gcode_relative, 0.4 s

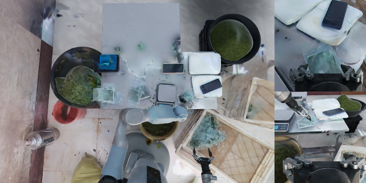R 297 -336 133, 78 20 -59, 26 -97 1, 104. L 614 -150 50, 50 -28 -82, -50 -87 0, 89. Camera 420 199 1253, 9 5 -99, 35 -94 -1

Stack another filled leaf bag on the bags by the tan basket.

T2 G91 G1 X-9.7 Y44.8 Z59.7 A1.1 B0.3 C-9.0 S103.6
